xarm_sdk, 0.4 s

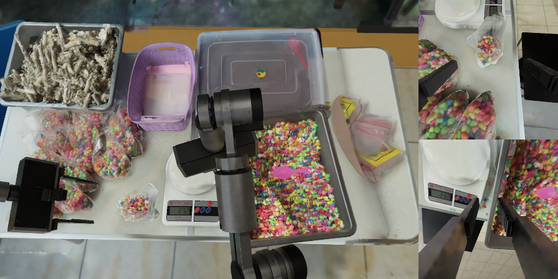R 461 -143 167, -4 -5 -100, 34 -94 3, 24. L 378 191 113, 7 -65 -76, -99 -11 0, 91. Camera 239 -195 964, 35 11 -93, 8 -99 -8
right.set_servo_cartesian([460.6, -143.3, 167.2, 178.2, 3.1, 20.0])
right.set_gripper_position(220)
left.set_servo_cartesian([378.0, 190.8, 112.9, -179.7, -40.7, -84.1])
left.set_gripper_position(843)

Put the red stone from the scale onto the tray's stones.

right.set_servo_cartesian([451.8, -135.1, 136.0, 178.7, 3.4, 16.1])
right.set_gripper_position(222)
left.set_servo_cartesian([378.0, 190.6, 112.9, -179.7, -40.8, -84.1])
left.set_gripper_position(850)
